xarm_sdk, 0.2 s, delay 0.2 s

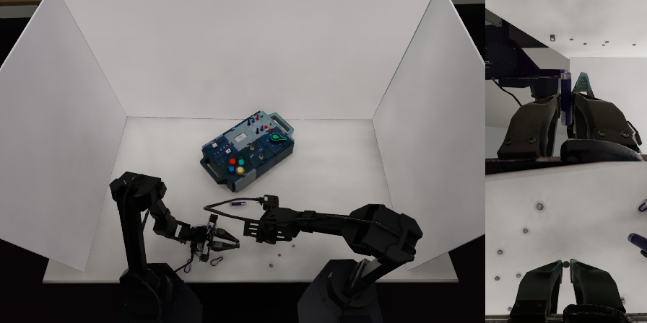R 156 -54 91, 0 11 -99, 15 98 10, 7. L 142 43 107, -18 -95 -26, 98 -18 -2, 12. Camera -127 5 1078, 51 0 -86, -3 -100 -2
right.set_servo_cartesian([156.1, -54.4, 91.5, 174.0, -1.2, 171.6])
right.set_gripper_position(92)
left.set_servo_cartesian([141.9, 42.6, 106.7, -175.9, 74.9, 83.7])
left.set_gripper_position(152)

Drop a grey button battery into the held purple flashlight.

right.set_servo_cartesian([141.1, 30.0, 164.4, 172.7, -0.2, 179.2])
right.set_gripper_position(51)
left.set_servo_cartesian([141.9, 42.5, 106.8, -175.7, 74.9, 83.8])
left.set_gripper_position(0)
